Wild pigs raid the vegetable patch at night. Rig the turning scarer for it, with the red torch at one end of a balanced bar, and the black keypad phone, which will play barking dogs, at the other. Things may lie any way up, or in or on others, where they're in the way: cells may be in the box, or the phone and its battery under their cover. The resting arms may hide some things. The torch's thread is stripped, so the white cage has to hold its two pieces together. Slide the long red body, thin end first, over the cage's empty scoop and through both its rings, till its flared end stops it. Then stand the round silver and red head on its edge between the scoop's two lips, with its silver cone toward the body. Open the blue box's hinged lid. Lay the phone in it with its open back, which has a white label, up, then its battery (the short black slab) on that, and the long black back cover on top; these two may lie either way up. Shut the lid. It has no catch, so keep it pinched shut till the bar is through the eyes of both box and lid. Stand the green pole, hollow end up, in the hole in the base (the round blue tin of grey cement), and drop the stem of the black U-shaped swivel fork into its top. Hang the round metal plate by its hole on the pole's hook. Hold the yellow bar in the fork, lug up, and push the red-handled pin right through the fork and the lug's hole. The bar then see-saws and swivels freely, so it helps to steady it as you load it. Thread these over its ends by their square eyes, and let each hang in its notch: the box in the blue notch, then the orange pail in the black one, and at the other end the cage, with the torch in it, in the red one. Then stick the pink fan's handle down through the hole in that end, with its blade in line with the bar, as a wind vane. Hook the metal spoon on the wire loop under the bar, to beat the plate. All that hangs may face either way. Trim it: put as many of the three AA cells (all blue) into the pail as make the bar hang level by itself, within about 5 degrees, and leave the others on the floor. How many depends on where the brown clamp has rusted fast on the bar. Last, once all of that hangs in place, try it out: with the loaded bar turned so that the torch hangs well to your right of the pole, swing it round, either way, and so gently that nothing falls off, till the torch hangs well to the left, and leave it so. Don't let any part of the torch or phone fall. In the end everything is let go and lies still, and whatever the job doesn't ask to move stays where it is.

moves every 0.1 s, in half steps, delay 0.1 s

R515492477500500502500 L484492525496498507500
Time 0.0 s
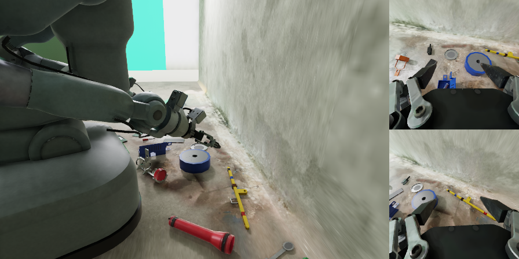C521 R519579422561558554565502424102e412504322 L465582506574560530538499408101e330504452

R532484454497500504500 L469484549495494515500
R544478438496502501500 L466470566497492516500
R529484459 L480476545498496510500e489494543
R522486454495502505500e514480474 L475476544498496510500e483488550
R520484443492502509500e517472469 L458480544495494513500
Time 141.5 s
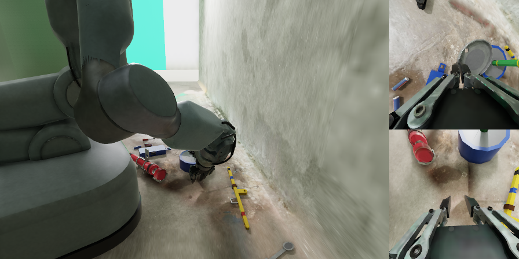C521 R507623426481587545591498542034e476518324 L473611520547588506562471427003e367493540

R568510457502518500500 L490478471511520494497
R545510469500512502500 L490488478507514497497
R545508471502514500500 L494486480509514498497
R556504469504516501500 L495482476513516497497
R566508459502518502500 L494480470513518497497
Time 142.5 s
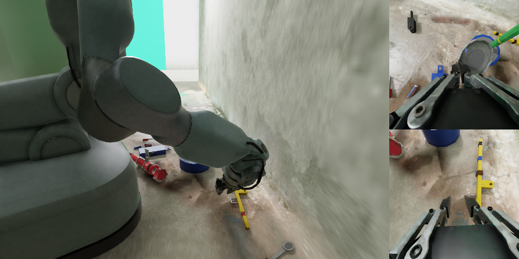C521 R533626410492584554599499517034e477517323 L471602510555583510536487408003e364489541

R549506471500514500500 L503486476509512498497
R558506469502516502500 L509480477513516497497
R569506463504518501500 L507478467513518497497
R550504474502512500500 L505484477511512498497
R519504488 L510478469515518497497
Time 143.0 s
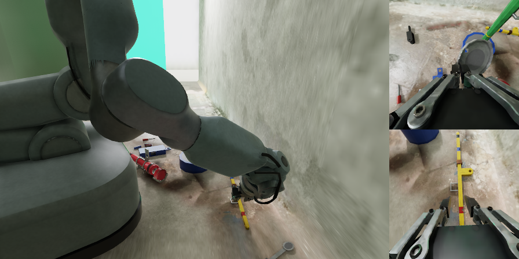C521 R546628403498583556600499505034e479518325 L471598505558581511524496403003e363489540

L516468461522526494497
L525464448524528493497
L529464447526528495497
L538464445524528495497
L546464448524526495497
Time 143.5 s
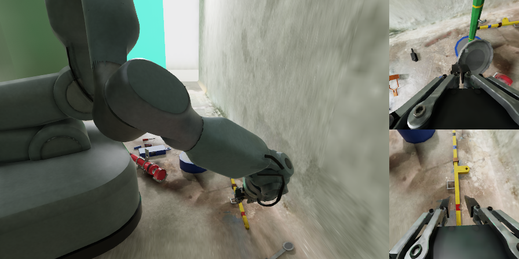C521 R548628401499583556600500503034e480518326 L476591494564576514500518402003e366494539

L532476466515516495497e519534488
L530480472511512496497e519528490
L528486475515512499497
L532480472513512497497
L525484479509508496497
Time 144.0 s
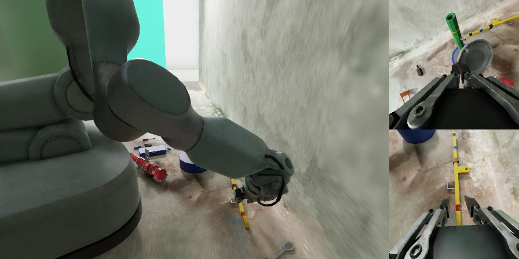C521 R548628401499583556600500503034e480518326 L483586486567572515488531406003e372502536

L522486484509506498497
L514492491506504499497e527504508
L515496497503504496497e528496512
L516500499502504498497
L518504504504504499497
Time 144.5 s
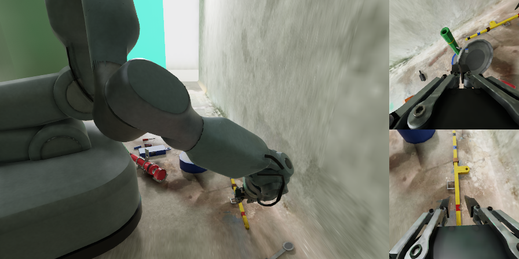C521 R548628401499583556600500503034e480518326 L487583482569570515483537409003e377504536

L520504502504504499497
L518506504
L514502503504502499497e531496510
L508500502e526494512
L506500501
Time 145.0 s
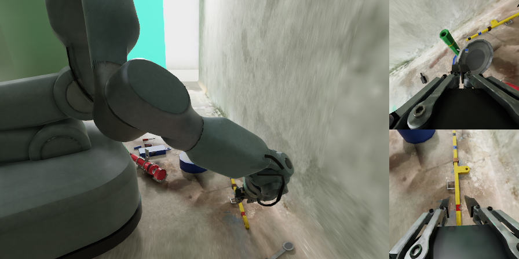C521 R548628401499583556600500503034e480518326 L490584483570570516481540410003e381505537

L504500501
L504500503
L504500501
L504500501
L504500501
L504500503
L504498503
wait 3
L505502505
L509506508502498498497
L507508508
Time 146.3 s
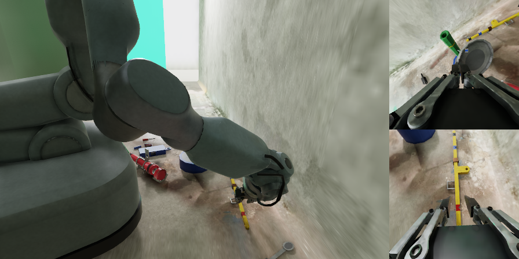C521 R548628401499583556600500503034e480518326 L491585483570569516481541411003e383505538

L507508506502500498497e519498506
L507508508505500497497e523496507
L507506508
L504506503
hold
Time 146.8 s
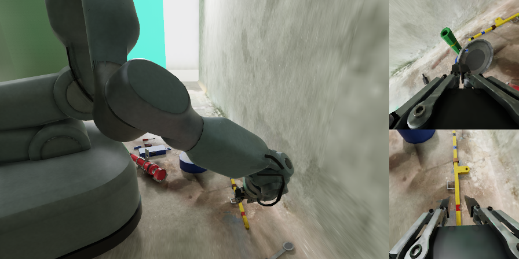C521 R548628401499583556600500503034e480518326 L492586485571568519482543411003e386505538

hold
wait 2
L504502501501500496497
L505506503504500493497
L503512505506500493497
L499514504505500495497
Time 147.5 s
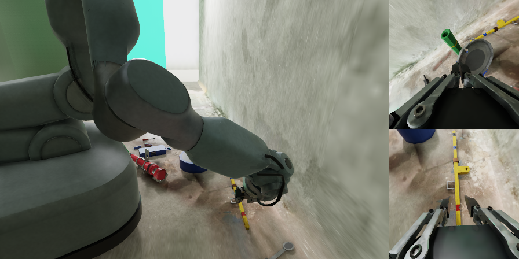C521 R548628401499583556600500503034e480518326 L494586486574565519484545412003e387505538

L500514508506500493497
L500500500500500500497
L500500500500500500497
L506494499
hold
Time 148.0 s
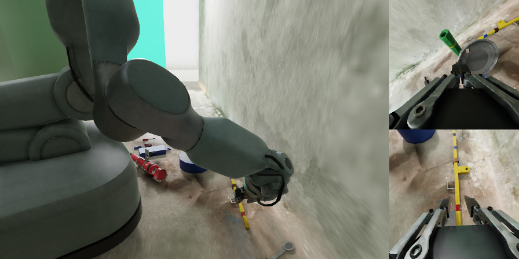C521 R548628401499583556600500503034e480518326 L494587485576562520485547413003e387506537

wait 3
L497500505
L496500507
L496500509
L496500507
hold
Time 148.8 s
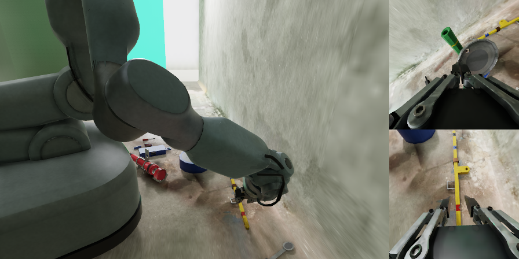C521 R548628401499583556600500503034e480518326 L494587487576561521485547413003e386506538

hold
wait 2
L502500500504498499498
L502502500509496498498
L501506496509494498498
L498508498509494498498
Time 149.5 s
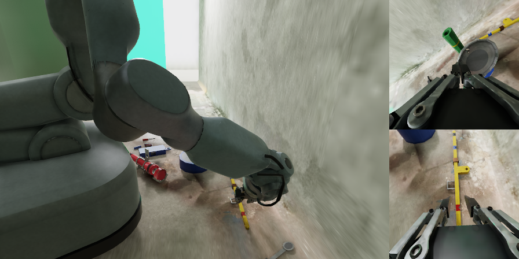C521 R548628401499583556600500503034e480518326 L495587487577559525488551415003e387508536

L500506498511494496498
L500506500511494496498
L500508498509496494498e517518487
L500506500508498489498e513514488
L502506500509500488498
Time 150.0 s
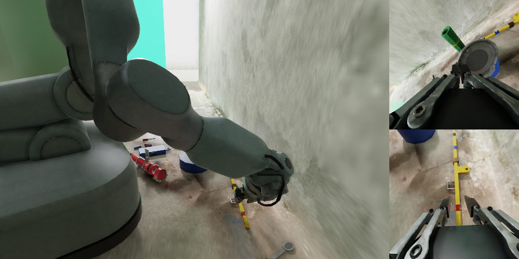C521 R548628401499583556600500503034e480518326 L495588487579552533495559419003e390513532

L501508504509500486498
L500508502507500485498
L499508504507498487498
L500508502507498487498e483522474
L500506500509500486498e478524471
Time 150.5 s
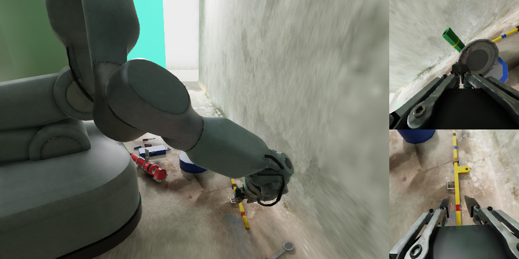C521 R548628401499583556600500503034e480518326 L496588488584540536503564423003e391516529

L497508504506498493498
L497506504
hold
hold
hold
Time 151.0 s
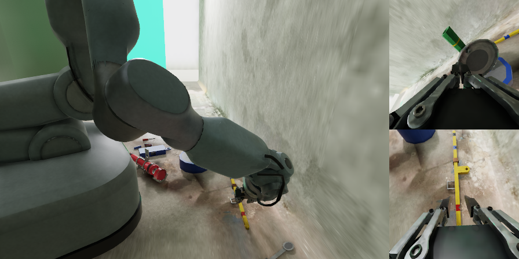C521 R548628401499583556600500503034e480518326 L496589488586533538507567426003e388519526

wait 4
L500500500500500500514
L500500500500500500512
L500500500500500500509
hold
hold
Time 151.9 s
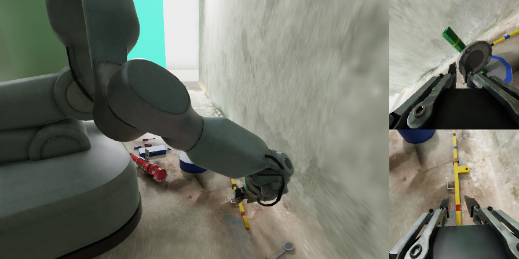C521 R548628401499583556600500503034e480518326 L496589488586533538507567426013e388519525

hold
hold
L473492490
L446482483
L436490503511508508536
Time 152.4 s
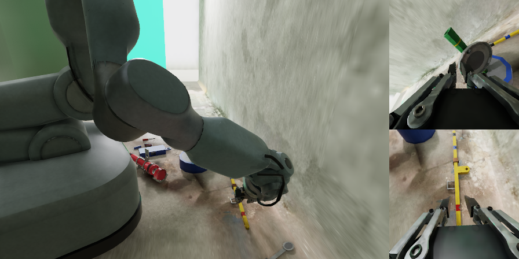C521 R548628401499583556600500503034e480518326 L493587488586533539508567426013e386518526

L442498531521516515536e441456529
L464500537518512510526e449464520
L465502542516508512508
L464502548522514513500
L471502543518510510500
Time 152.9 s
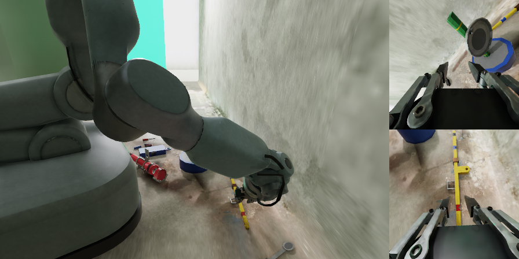C521 R548628401499583556600500503034e480518326 L481587495587535535493578438048e376510531

L475502542520512512500
L473500550527516516500
L481500543518510510500
L486498536516510510500e485466515
L484498548525516516500e481454521
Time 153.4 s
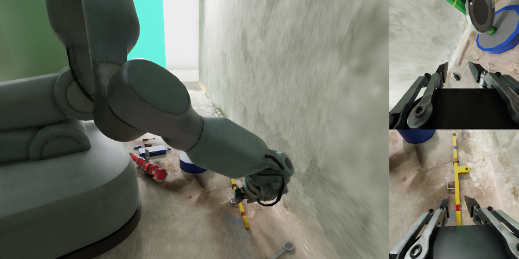C521 R548628401499583556600500503034e480518326 L475588506586538534480586453048e373500538

L482496568531516519500
L487494561531516517500
L490494557531518517500
L492496558531518519500
L497494563531516517500
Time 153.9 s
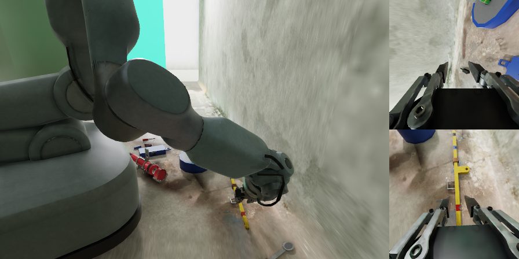C521 R548628401499583556600500503034e480518326 L471588519585543531461590481048e370488544

L500496557529516516500
L500500559531516519500
L501502562531516517500
L506504560531518517500e489478504
L505508562531516519500
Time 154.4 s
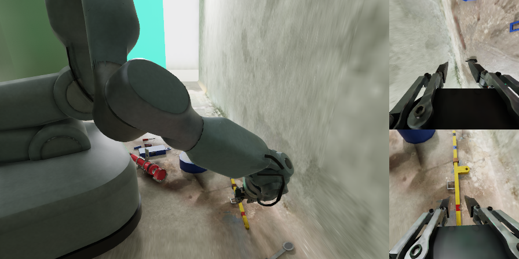C521 R548628401499583556600500503034e480518326 L472588535582548530446582516048e370478547

L511506566531514517500
L514508560531516517500
L514514560531516517500
L518518559531516517500
L523524556531516519500e510514500
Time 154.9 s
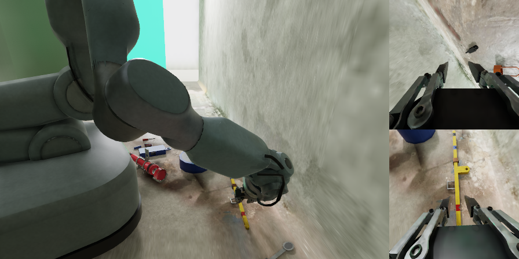C521 R548628401499583556600500503034e480518326 L475591549579552532439564546048e372475549

L525528556531516519500e511520498
L527536557531514517500
L530544553531516517500
L521528535518510510500
L517532534516508510500e516528493
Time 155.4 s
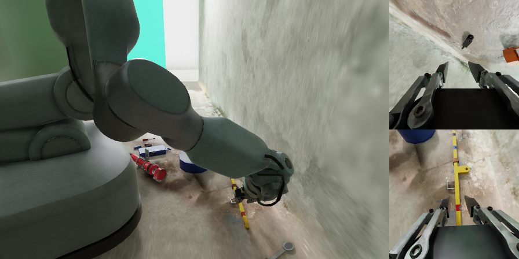C521 R548628401499583556600500503034e480518326 L482599561576555535440540569048e378481549

L526546534522512513500e522542490
L527546536520508512500
L525548536518508512500
L530554535520510510500
L532554533520510510500
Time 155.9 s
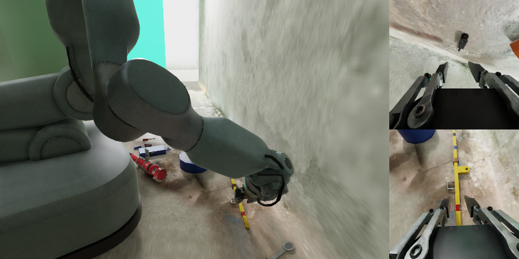C521 R548628401499583556600500503034e480518326 L489610567574557537444522580048e386490547

L519540526514506509500e520538484
L515532526513504507500e510534482
L514532523511502506500
L515530517509504506500
L510522519507504504500
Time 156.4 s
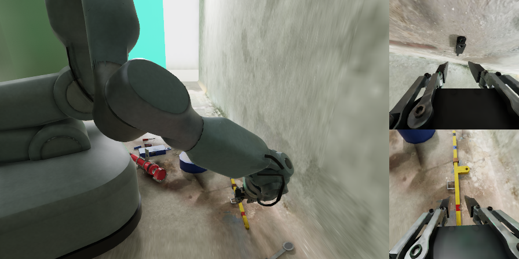C521 R548628401499583556600500503034e480518326 L495620572572557539448509585048e393499543

L507518516507504504500
L506516511507502506500
L505516507505502505500e500518488
L507512508e499518487
L504512511504500501500
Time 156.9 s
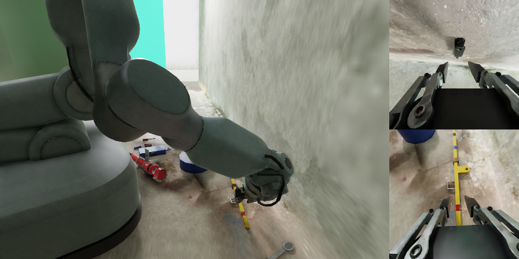C521 R548628401499583556600500503034e480518326 L498624574572557540450503587048e397503541

L505512507505502503500
L503508505
L499504504
L499502504
hold
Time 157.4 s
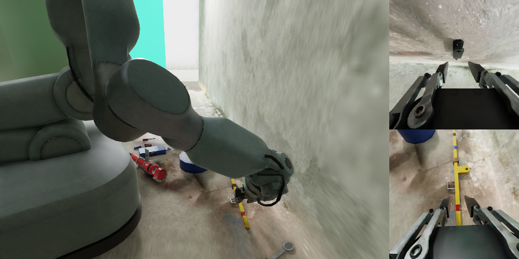C521 R548628401499583556600500503034e480518326 L499626575571557541450501587048e398505539

hold
L502506502
L505514503
L507518506500502500500
L505520505
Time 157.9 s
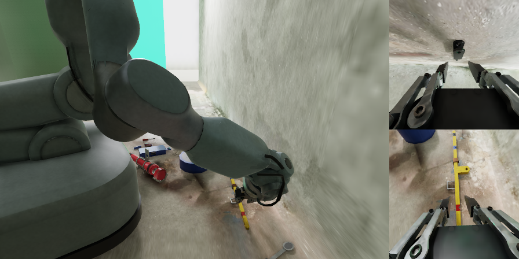C521 R548628401499583556600500503034e480518326 L500628575572557540451501587048e400506538

L504518511
L505514507500502500500
L505514507
L503516513e504522482
L507516508e505524478
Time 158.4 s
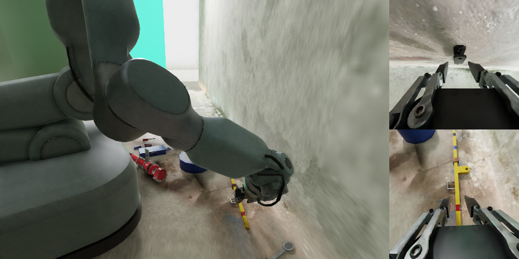C521 R548628401499583556600500503034e480518326 L502632576573557538453501588048e403510535

L504514509
L502514509
L502514509
L503514507
L503514507
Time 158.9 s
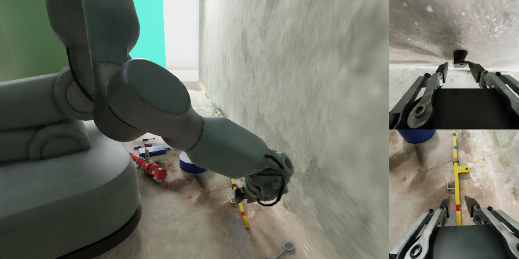C521 R548628401499583556600500503034e480518326 L504635577573557538453501588048e405514532

L501510506
L497504505502500500460
L497500504500500500460
L498502500500500500462
L498502500500500500475
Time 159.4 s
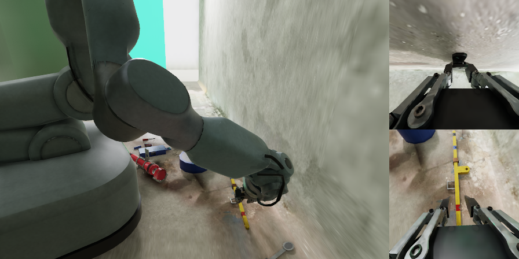C521 R548628401499583556600500503034e480518326 L505637578573557539453500588026e407516530

L496502501500498500475
L496502501500498500475
hold
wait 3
L498472498
L498444498498500500490
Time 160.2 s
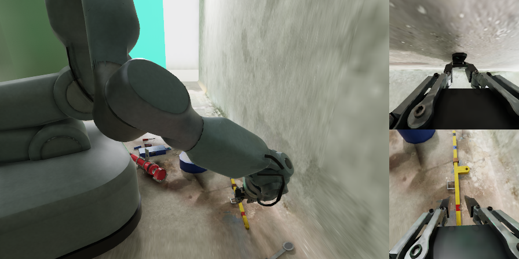C521 R548628401499583556600500503034e480518326 L504636578572557540452500588026e405514531

L503412484487496495490
L507396469475492493490
L507390455468490489490
L508388453466486487490
L502390451466486489490
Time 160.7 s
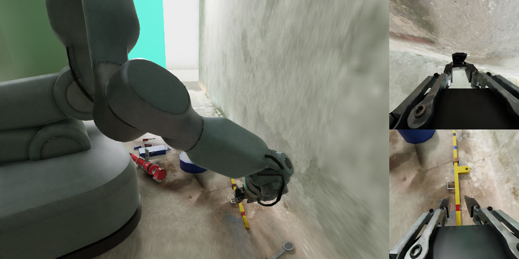C521 R548628401499583556600500503034e480518326 L501618576571561536446514583026e392500542

L502388451466486489490
L503386458466486487490e434444511
L503388456468488487490e438446505
L497392456468486489490
L495394456467486491490
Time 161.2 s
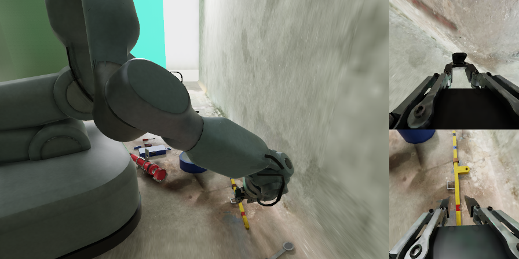C521 R548628401499583556600500503034e480518326 L498590565571565526436545562026e374483547

L496396458468486489490
L498398463468484489490
L500410463469484490490
L501418465469482491490
L499434467471480492490
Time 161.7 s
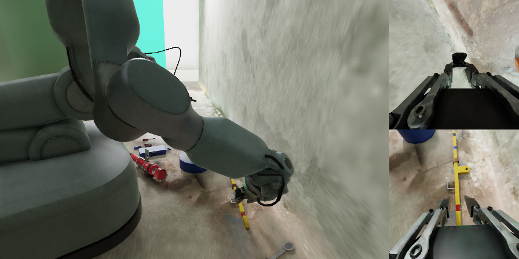C521 R548628401499583556600500503034e480518326 L496569557572567518432564537026e364470547

L500438469473480492490
L499452467471480494490
L501456474473478494490
L503464476473478494490
L501470474473478494490
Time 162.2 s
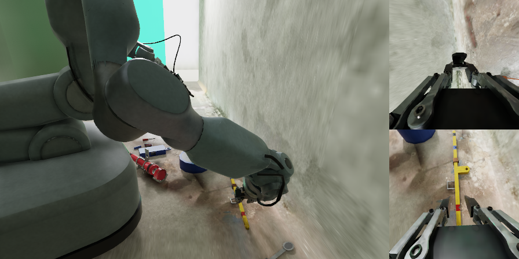C521 R548628401499583556600500503034e480518326 L494557548572568514431573499026e359463546

L501474478475476495490
L501476476474476497490
L501478474472476496490
L501478476472476496490
L501478478474476497490
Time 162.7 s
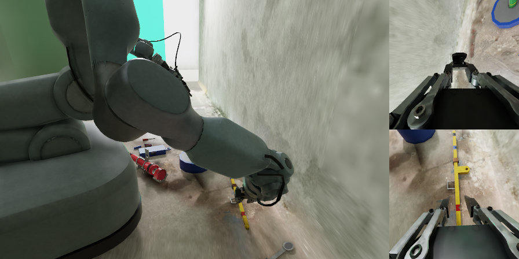C521 R548628401499583556600500503034e480518326 L493552541571570512437570465026e358461545

L501478476474476497490
L501478476475476495490
L499480475475476495490
L497482475472476496490
L499480475472476496490
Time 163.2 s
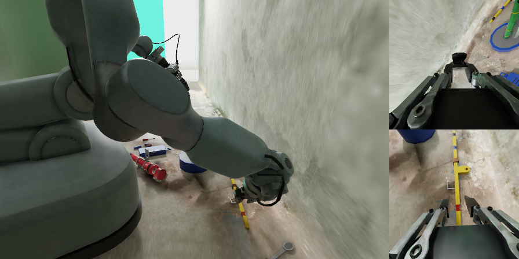C521 R548628401499583556600500503034e480518326 L493548535570571510451558434026e357460545

L500480480474476497490
L499480477474476497490
L499480475474476497490
L499482473474476499490
L500486469476474499490
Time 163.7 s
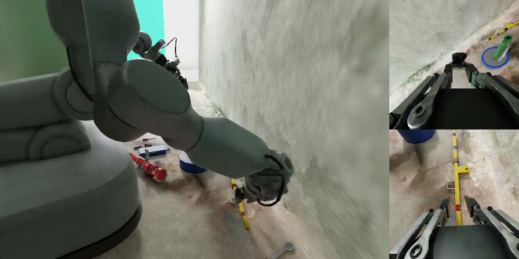C521 R548628401499583556600500503034e480518326 L492544528569572507471538412026e357460545

L503486466478472497490
L503490456480470500490
L504492454482470500490
L506494444484470501490
L506500444487468503490e553592503
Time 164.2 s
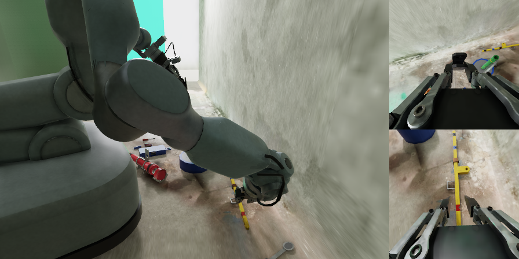C521 R548628401499583556600500503034e480518326 L492543520566574513498519402026e362468546

L509502437489468506490e576616498
L510506435491466506490
L514506431492466507490
L518510426492468507490e657558502
L525510430493468505490e734380561
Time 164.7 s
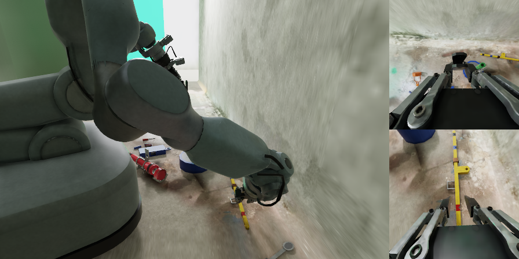C521 R548628401499583556600500503034e480518326 L493546504554580526530510405026e386492544

L528510445497468504490
L519506479504474503490e714300524
L521502498508474500490e674340489
L531498496506482493490
L527504479499486494490
